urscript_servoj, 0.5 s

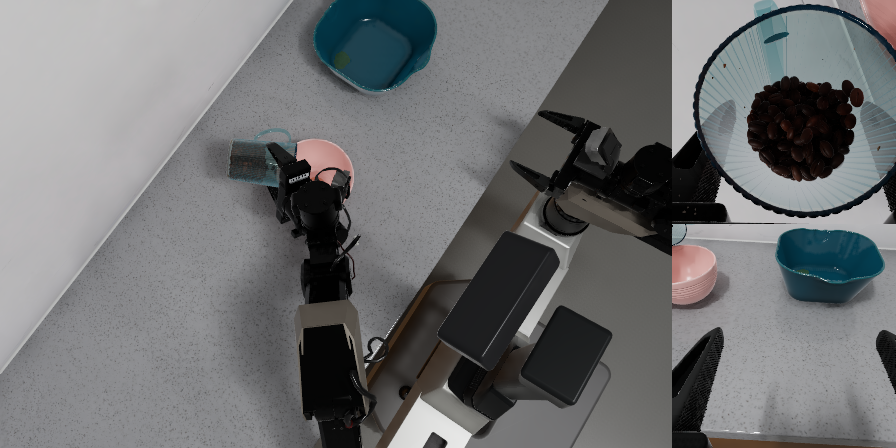R joints 0 1 -1 0 1 -2, 132 -333 196, 99 6 -15, 7 -100 1, 100. L joints -50 135 -89 -34 31 105, 472 -60 141, 90 -31 -32, -15 46 -88, 80. Camera 212 108 1071, 11 -16 -98, -81 -58 0
servoj([-0.0015, 0.0174, -0.0145, -0.0045, 0.0221, -0.0322]) # right
rq_move(0) # right
servoj([-0.8717, 2.3649, -1.5565, -0.5861, 0.5359, 1.8269]) # left
rq_move(52) # left

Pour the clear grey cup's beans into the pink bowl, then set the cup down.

servoj([-0.8908, 2.3848, -1.5764, -0.5986, 0.5530, 2.0085]) # left
rq_move(157) # left
